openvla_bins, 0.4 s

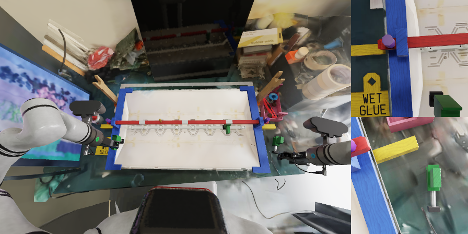R 456 175 595, 6 34 94, 94 30 -17, 40. L -253 121 601, 5 37 93, 99 8 -8, 12. Camera 750, -6 -35 -94

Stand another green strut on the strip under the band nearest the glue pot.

128 128 128 128 128 128 157 181 101 144 132 124 112 0
